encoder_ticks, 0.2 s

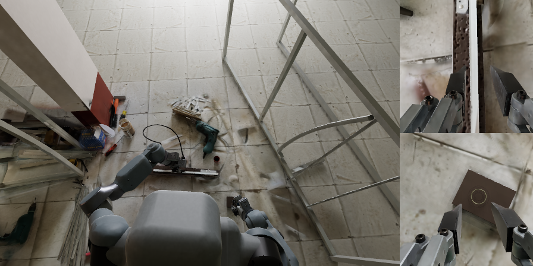R joints -100 50 17 111 18 -38 -5, 229 -231 87, 37 21 -91, 50 -87 0, 34. L joints 37 -57 19 -77 13 19 61, 416 76 102, -1 -45 -89, -100 2 0, 27. Camera 22 -42 1428, 44 3 -90, 5 -100 0
913,2617,2239,3312,2252,1621,1992,34,2473,1395,2264,1170,2199,2260,2746,27

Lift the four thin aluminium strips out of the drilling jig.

928,2619,2228,3294,2253,1627,1993,34,2473,1384,2267,1193,2202,2246,2739,26
